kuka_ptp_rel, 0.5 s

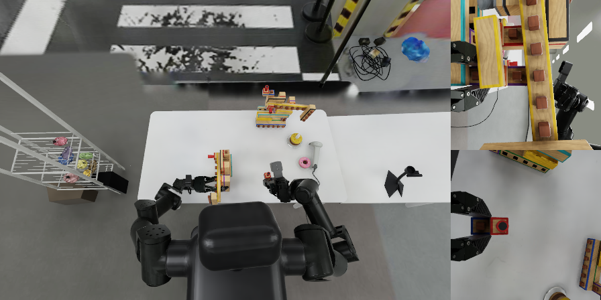R joints 6 -35 6 -127 -81 73 -52, 342 -215 125, 43 8 -90, 19 -98 0, 31. L joints -31 31 -83 -46 59 -57 -60, 325 19 141, 1 -100 0, -100 -1 -1, 31. Camera 47 22 1337, 37 0 -93, -2 -100 -1

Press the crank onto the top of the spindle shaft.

R: PTP_REL {A1 -20.62, A2 2.35, A3 18.30, A4 4.03, A5 -29.80, A6 -12.31, A7 -35.39}
R: GRIP(0.0)
L: GRIP(0.0)
